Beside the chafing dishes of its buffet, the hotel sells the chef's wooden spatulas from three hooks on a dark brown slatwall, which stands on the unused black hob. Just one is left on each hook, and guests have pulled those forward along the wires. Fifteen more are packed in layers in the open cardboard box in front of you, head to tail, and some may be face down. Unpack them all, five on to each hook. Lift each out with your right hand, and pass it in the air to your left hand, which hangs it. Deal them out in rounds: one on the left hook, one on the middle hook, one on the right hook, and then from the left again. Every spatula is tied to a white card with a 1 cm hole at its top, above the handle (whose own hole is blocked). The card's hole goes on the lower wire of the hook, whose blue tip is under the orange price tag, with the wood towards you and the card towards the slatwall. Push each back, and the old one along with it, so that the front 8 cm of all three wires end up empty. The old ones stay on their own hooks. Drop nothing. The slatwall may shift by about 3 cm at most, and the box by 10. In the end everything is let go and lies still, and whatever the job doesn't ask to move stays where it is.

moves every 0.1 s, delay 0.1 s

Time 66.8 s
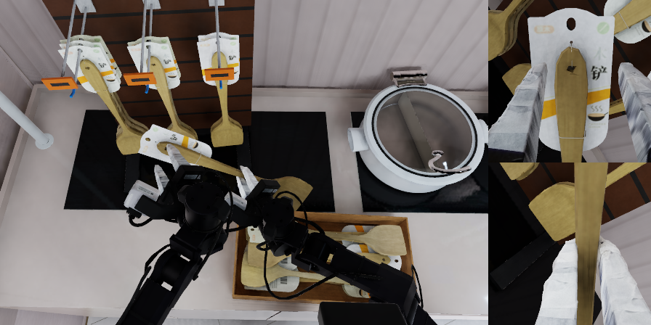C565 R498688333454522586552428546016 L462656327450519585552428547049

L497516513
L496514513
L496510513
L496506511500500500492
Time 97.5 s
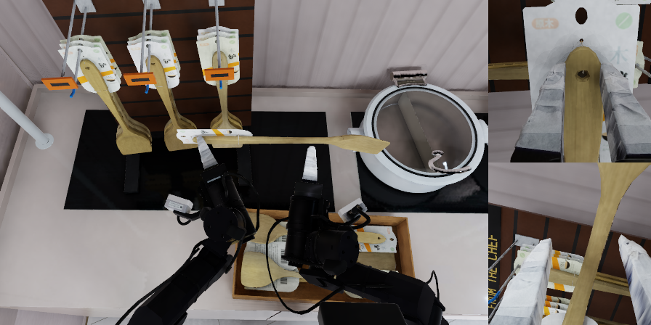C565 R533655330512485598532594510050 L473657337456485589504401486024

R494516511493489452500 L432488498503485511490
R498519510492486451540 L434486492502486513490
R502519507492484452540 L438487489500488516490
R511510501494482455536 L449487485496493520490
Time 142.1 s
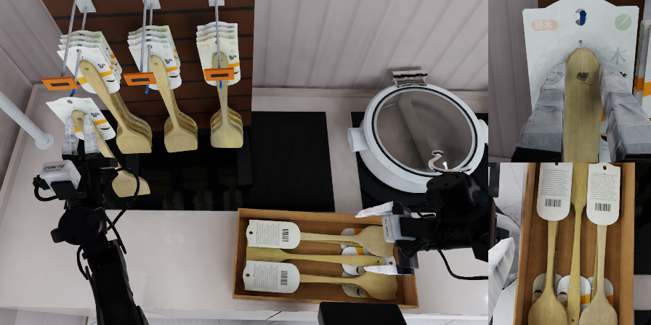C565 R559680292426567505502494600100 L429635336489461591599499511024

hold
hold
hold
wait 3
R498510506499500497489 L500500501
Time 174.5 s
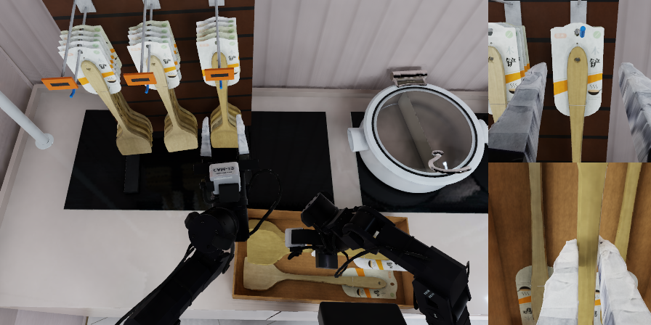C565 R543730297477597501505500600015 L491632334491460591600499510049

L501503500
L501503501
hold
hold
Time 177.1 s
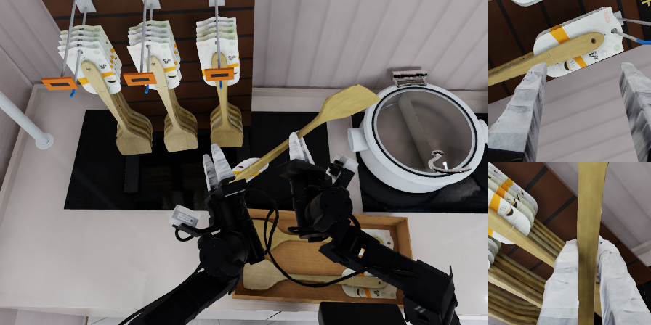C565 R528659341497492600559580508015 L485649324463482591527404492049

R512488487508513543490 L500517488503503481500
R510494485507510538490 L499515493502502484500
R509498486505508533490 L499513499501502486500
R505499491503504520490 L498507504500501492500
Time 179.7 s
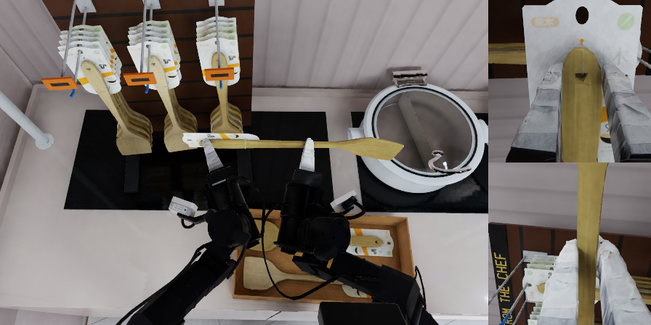C565 R534655335522488597501599512015 L482656334462490592498401488026

L500501501500500501476
L500501500500500500476
L500501500500500500476
hold
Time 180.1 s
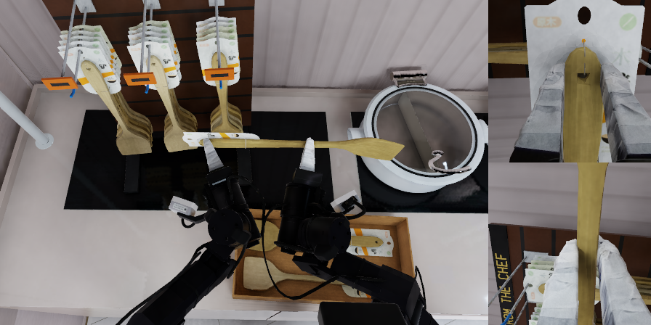C565 R534655335522488597501599513015 L482656334462490592498401488025

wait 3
R500501500500500500536
R500501500500500499536
R501500500500500500527
R500500500500500500507
hold
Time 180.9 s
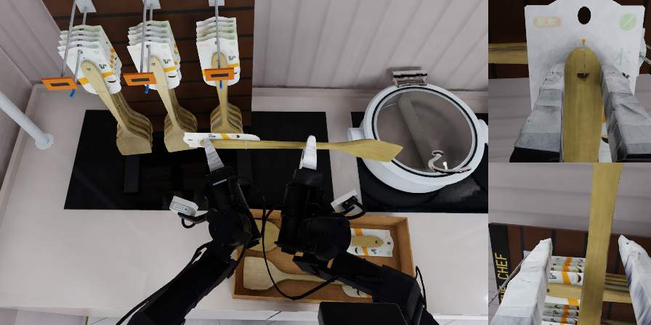C565 R534655335522487597501599513050 L482657334462490592499401489025

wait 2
R501500496
R502500493
R503499486501499498500 L496499501500499501490
R505497482501499496500 L491499502499497502490
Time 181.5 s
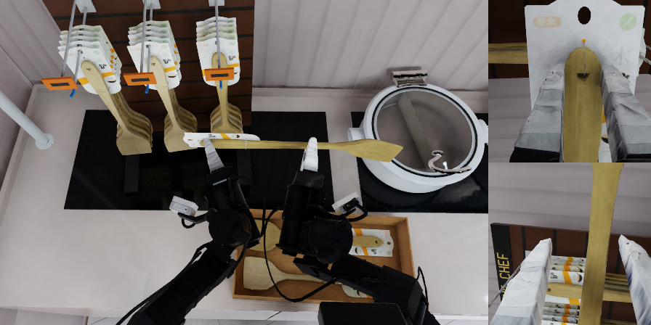C565 R534655333522487597502599513050 L482657334462490592499401489025

R506486492503494484500 L465498504496491508490
R506476504506489472500 L441497506494486513490
R509476513505485464500 L421495501492482517490
R507483516503483461500 L414492494491481518490
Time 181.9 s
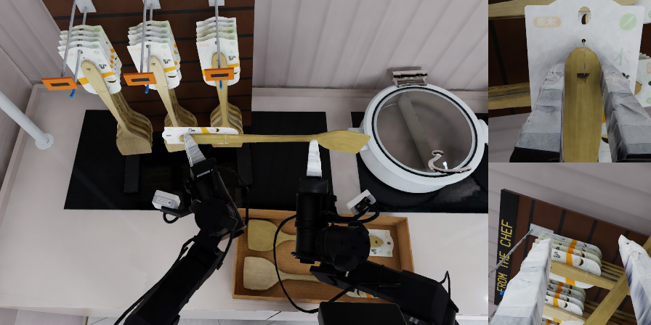C565 R535648331504477597527594522050 L468657337453491588514401497025

R505496509500481458540 L418491487491484519490
R504504503498480458540 L425491483490487519490
R505508493500479457536 L443490481491496520490
R507506486502478458517 L458490482491503521490
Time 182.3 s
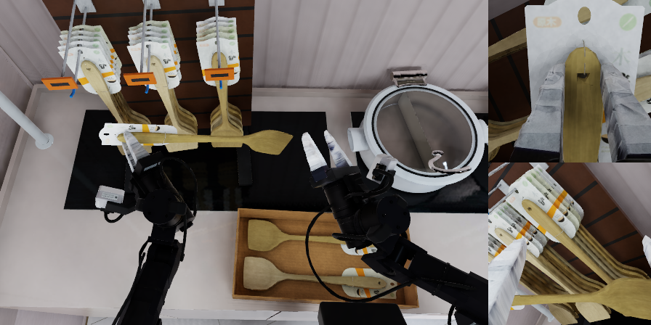C565 R535647333457489590571558541094 L438654335445486583545412515025

R509507479505478460506 L476489482493508522490
R510507475507477461500 L488489484494511523490
R514517472507475462500 L497486486496512525490
R518525471506474463500 L498484486497510526490
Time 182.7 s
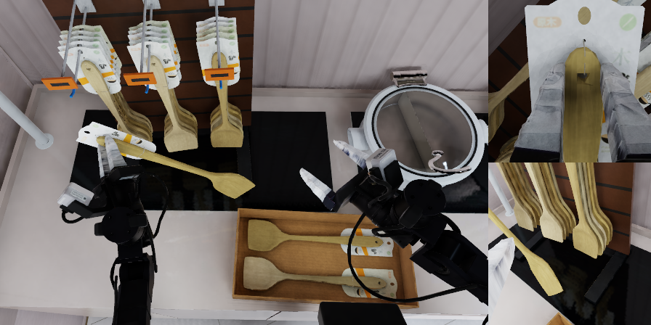C565 R537653322429517568570508571100 L435651332468480593574433511025

R526539468502473465500 L496480487499505528490
R531545464499471467500 L492476489501501530490
R537547460494471473500 L489474493503498530490
R540542456490472478500 L486473496504495530490
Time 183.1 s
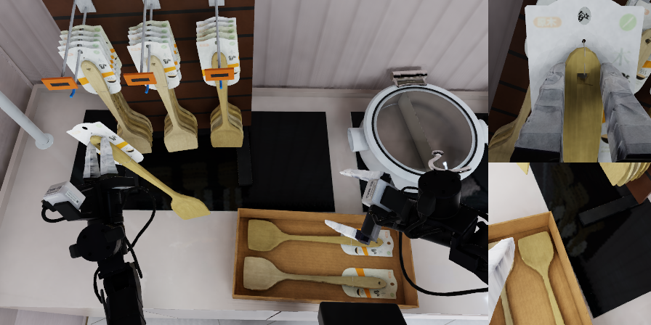C565 R547671306422553533529484594100 L434641328485468594595470505025

R536531461489478485500 L485480508502494525490
R529519466489484492500 L484486518502494519490
R516509482494492496500 L489495523500497510490
R507504495497498498500 L491503524499499503490
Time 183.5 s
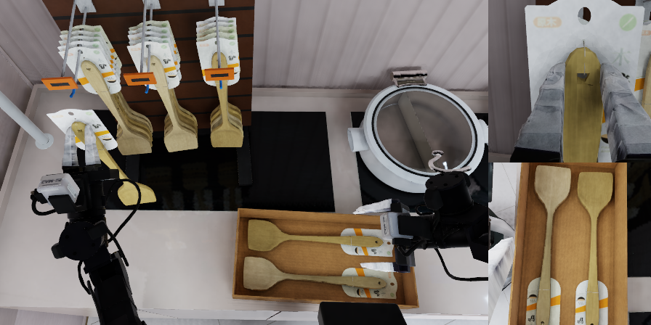C565 R558680293425566507503493600100 L430634331489461591599497510024

L496505516
L499504508
L499502503
hold
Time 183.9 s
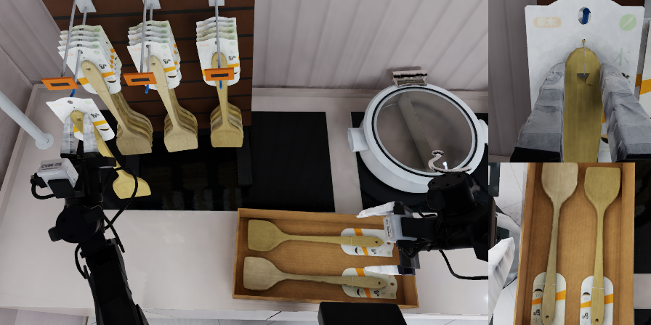C565 R559680292426567505502494600100 L429635336490462592599498510024

hold
hold
hold
hold
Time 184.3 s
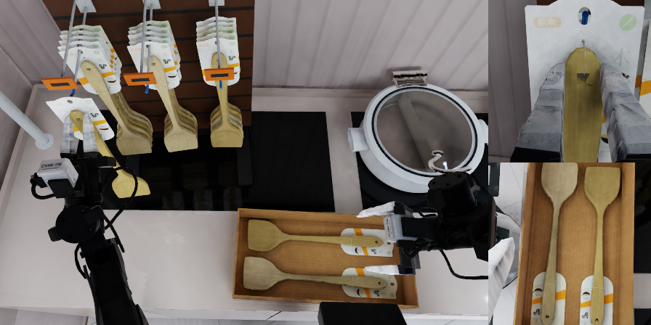C565 R559680292426567505502494600100 L429635336490462592599498510024

R496511506500501496489 L501500502
R491521512499502493489 L501500503
R481546522498503487481 L501500504
R475565531498503481486 L500500504
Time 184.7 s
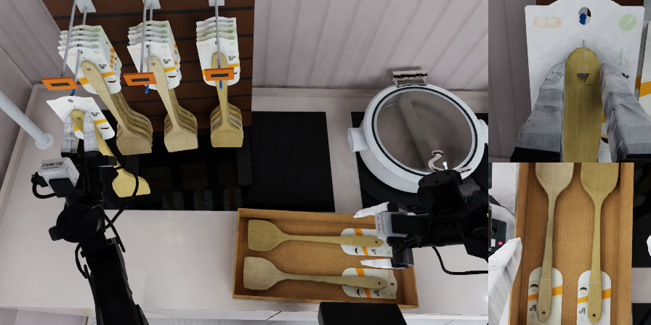C565 R557687297433573509505493600084 L429634336490461592599499511024

R473584529497502476481 L499501505
R472592527498503474487 L499501505
R476587517500502476482 L499502505
R480581511500500478487 L499502505
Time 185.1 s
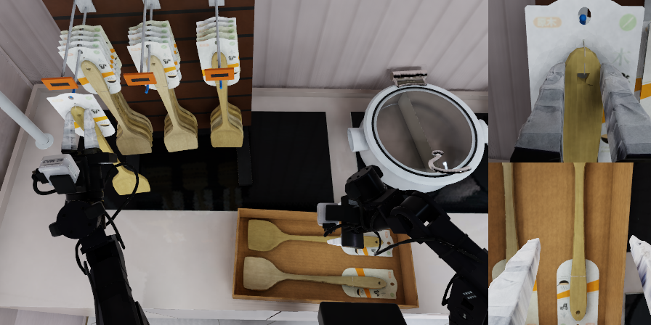C565 R549717308459591510507493599062 L429634338490461592599499510024

R487566504500499482481 L499503505
R490552502501499486487 L499502505
R494533500502500491494 L500502503
R496524499501500494500
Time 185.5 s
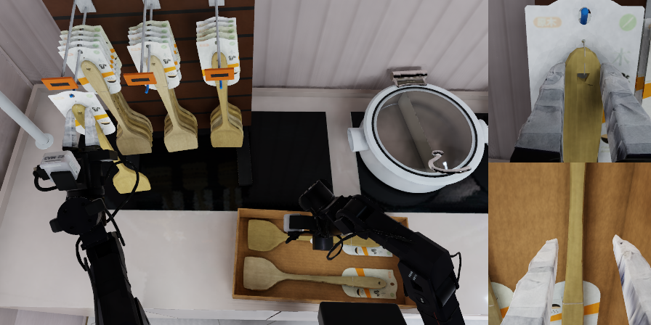C565 R545742311482598510505491599041 L429635339490462592599499510024

R498513498500500496500
R498507499
R498502499
hold
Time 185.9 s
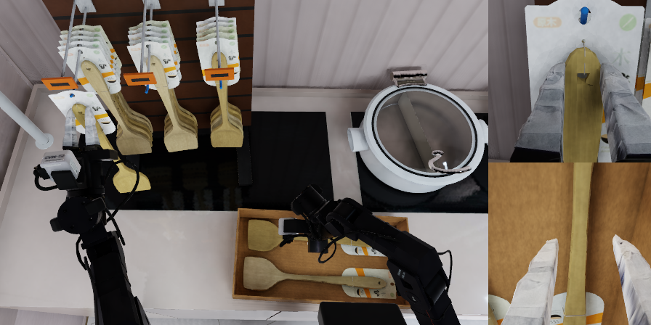C565 R544747311487599510505490599041 L429635339490461592599499510024

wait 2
R499507499 L500502503500500500507
R499516499 L499505505
R500522498 L498506509499500499518
R501525499 L498506511499500499518
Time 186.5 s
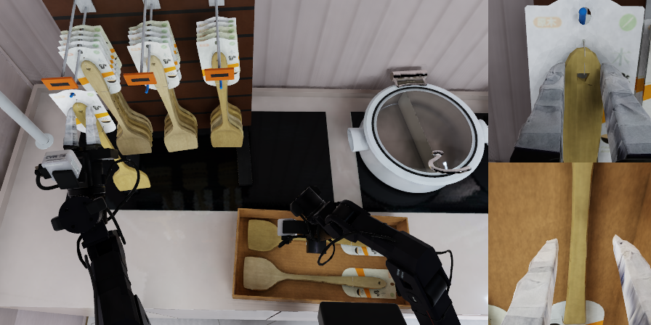C565 R543750311486598511505489599041 L429636340490461591599499511028

R501521500 L497504521500500500511
R502517501 L496504531501500500500
R502509502500500500490 L494505540505501501500
R501504502500500501490 L493507546507501501500
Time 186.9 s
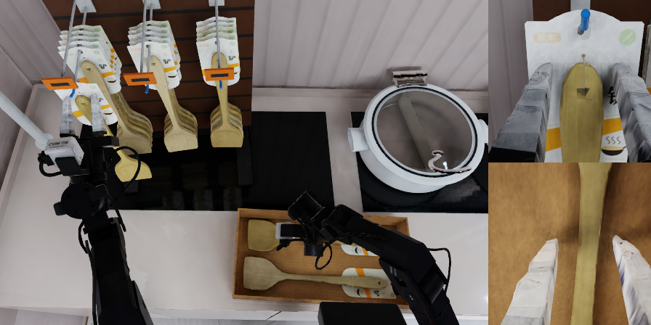C565 R543757311486598511505490599039 L428634347490456589599499511041

R501502501500500500464 L492510547508501500500
R501502501500500500468 L493512545509501500500
R501501500500500500484 L494513536505501500500
R501501500500500500485 L495514530501501500500
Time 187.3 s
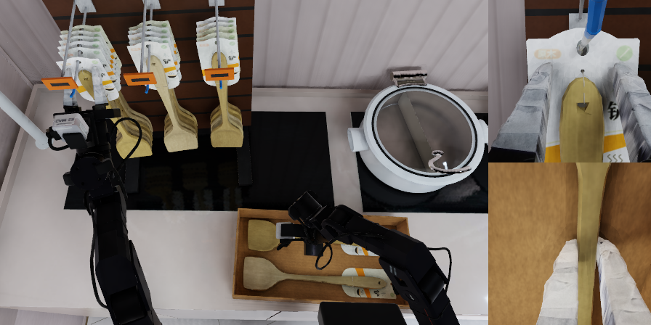C565 R543757311486598511505490599016 L427633362492443581599500510041

R501501500500500500485 L496509518
R501501500500500500485 L497509512
R501495500 L499509496496500499500
R501490500 L501508484494500499500
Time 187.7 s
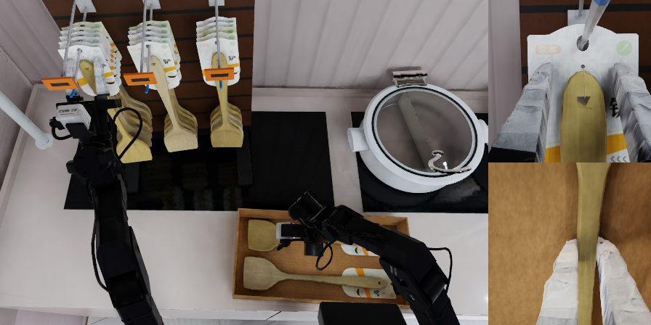C565 R543757311485598511505489599016 L426634365492442581600500510041

R501476499 L504503458491500498508
R498464499 L508492434491500499508
R496453498502500504490 L510482419493499500500
R495448496502500505490 L512478416494499500500
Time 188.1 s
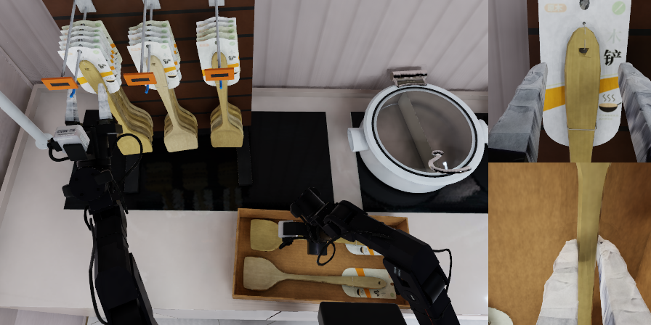C565 R545750310487599509505492600016 L427640352491455589600499510049

R496450493502499505490 L510481433495499501500
R495454492502499506490 L508483450497499501500
R496466493501499505490 L504490473
R496476495501499504490 L500497489
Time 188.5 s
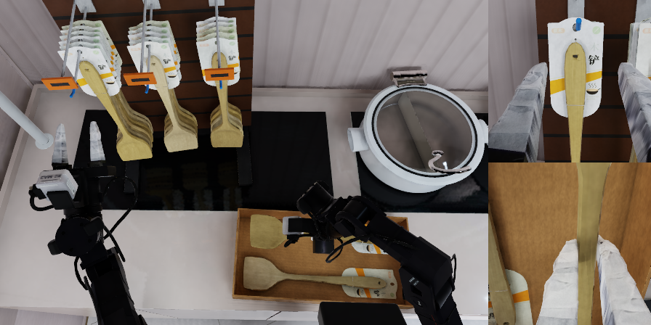C565 R544734308482598510505491599016 L430633330491460591600500510049

R497487497 L499501498
R497494497 L499503500
R498497498 L499503500
R498497498 L499502500
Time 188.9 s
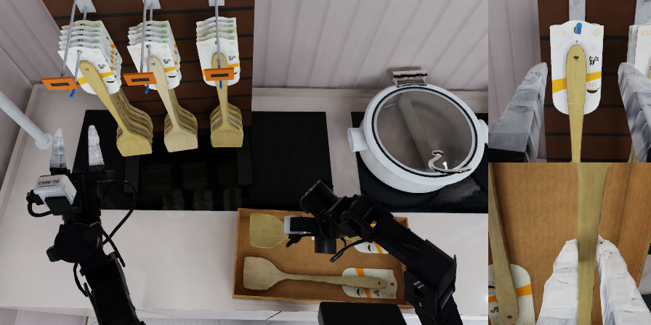C565 R544730307480597511504490599016 L430633329491461592599500510049

R498496498
R498496498
R499497499
R499498499
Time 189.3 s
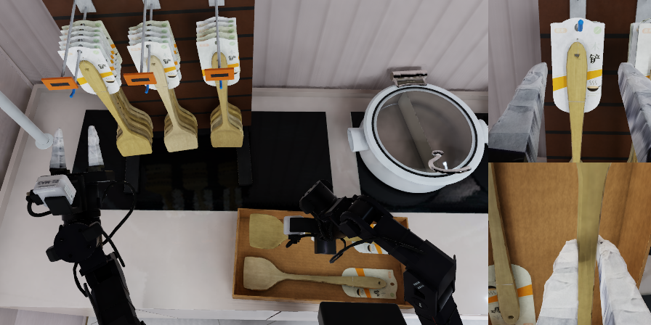C565 R544730307480597510504490599016 L430633329490461592599500510049

hold
hold
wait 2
R498493503503503502490 L501501501501500498500
R495486506505506504490 L501502502501500497500
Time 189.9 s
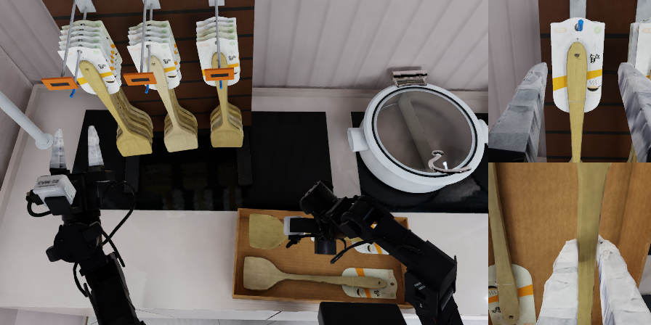C565 R543729307479597511505490599016 L430634329490461592599499510049

R489469512511512510490 L504505503501500493500
R485457517515517515490 L507506503502500489500
R482441522518521521490 L514508504504502486500
R482435526519525525490 L519506503505502484500
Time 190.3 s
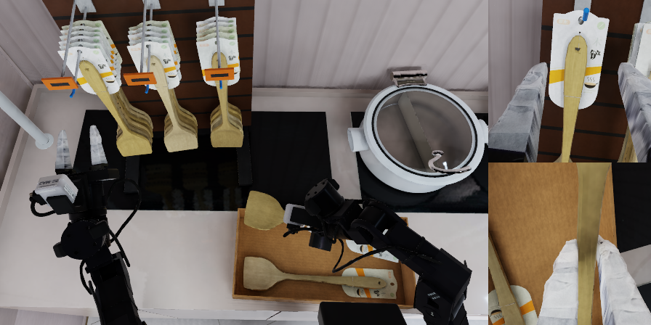C565 R539716312470590531528477593016 L430636330484462591598486511049

R482434530518527529490 L524506502506504482500
R483432531518528532490 L528504500507505481500
R487437531516528533490 L530503498507506481500
R489441530514527535490 L533502497507508481500
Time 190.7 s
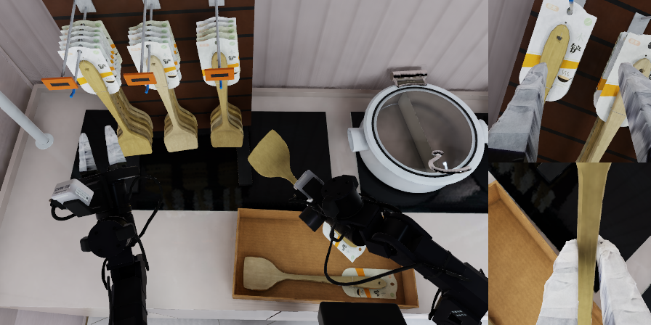C565 R533690325459561567573478565016 L437639331475460588591459507049

R493448529512526536490 L534501495508508480500
R494452527512526538490 L534501494508508479500
R496459524511524538490 L536501494508509479500
R497465521511522539490 L537502494507510479500
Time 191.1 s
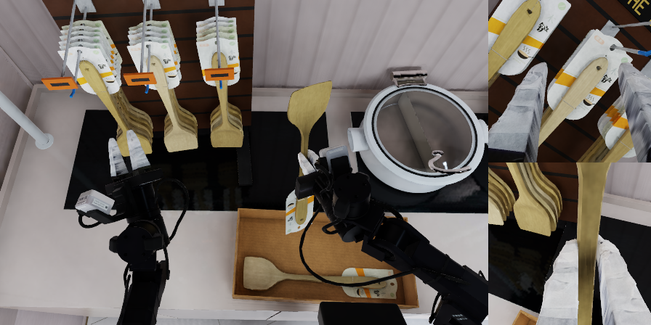C565 R531667337467525591594516529016 L448640329470460586575434495049

R500474517510521540490 L538503495506511478500
R501479512510519541490 L538504495506511478500
R503484505510516542490 L540505497505511477500
R504487500510515543490 L542508500504511477500
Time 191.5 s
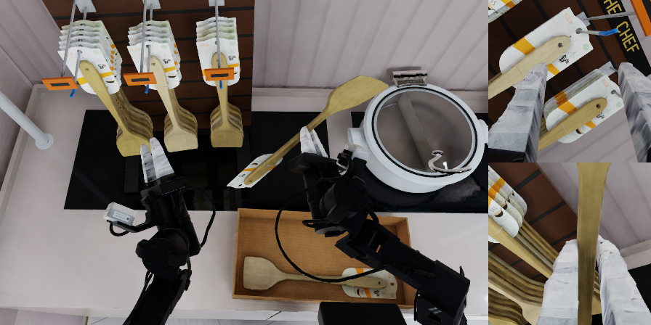C565 R533654343494495600570571508016 L461641325466462586544413479049

R505493493509512542490 L545512504502511479500
R506492487510510543490 L547514506501511481500
R506493484508507538490 L546515507499510484500
R505494482507505534490 L543516508498508487500
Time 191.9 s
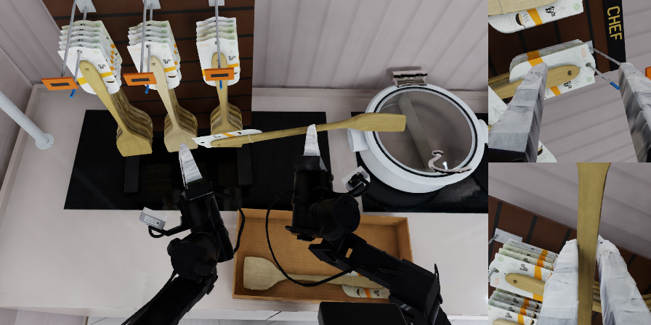C565 R535652340514485598527596510016 L475645326467469589518405474049

R504495485505503524490 L533512506499506491500
R503495489504501517490 L525509505499504495500
R502497495502500508490 L513505503499502497500
R501499498 L506502501
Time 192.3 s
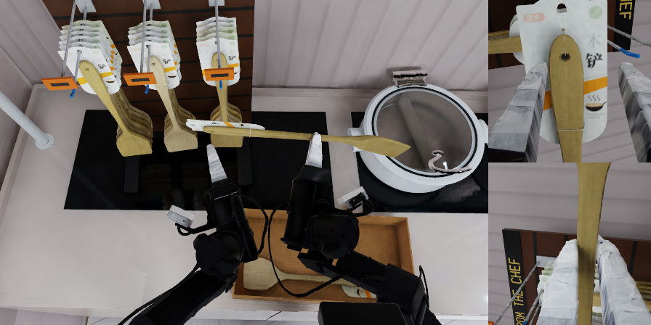C565 R536651335522485596498599516016 L485649327470474592505403475049

hold
hold
hold
hold
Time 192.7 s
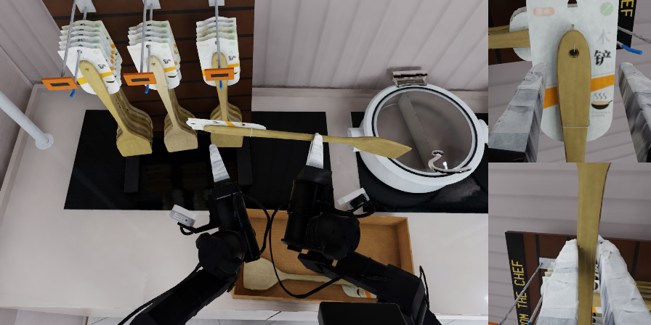C565 R537651335523485596496599517016 L486650327470475592504403475049

L498500508500499499500
L494501517500498499500
L494500521
L497499520
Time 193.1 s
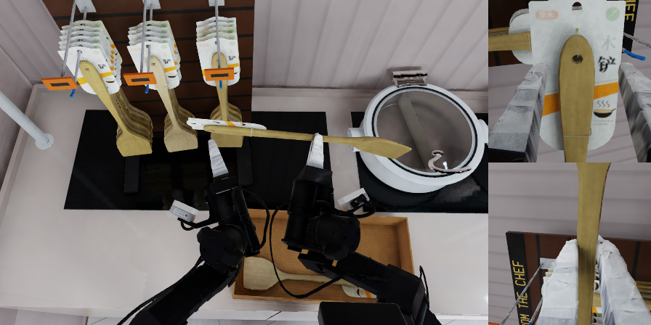C565 R537650335523485596496598517016 L485649332469475592503403475049

L499498516499499500493
L500498514499499500493
L500499510
L500500506
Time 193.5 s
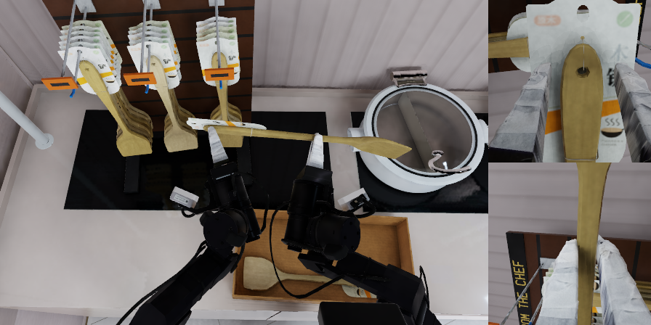C565 R537650335523484596496598517016 L485648336468476592503403476043

L499501503500500500460
L499500502500500500460
L499500501500500501472
L499500501500500501476
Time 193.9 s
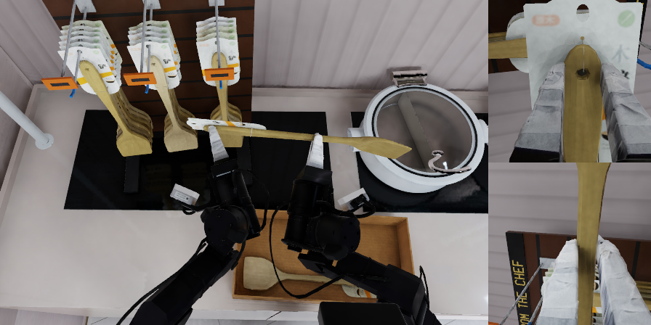C565 R537651335523485596496599517016 L485648337468476592502403476025

L499501501500500500476
L499500501500499500476
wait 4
R500500500500501500535
R500500500500501500535
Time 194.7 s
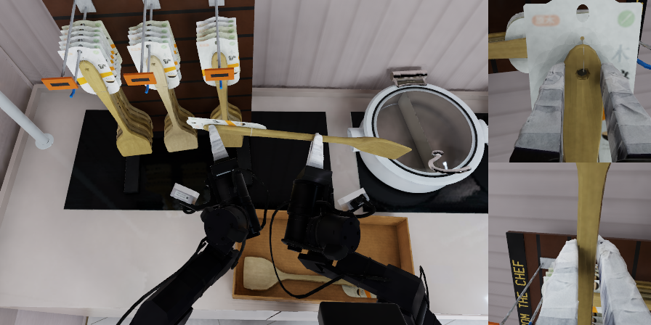C565 R537650335523484596496598517023 L485648337468476592503403476025

R500500500500500500527
R499501501500500500507 L500498498
R499502501 L500498498
L500498499
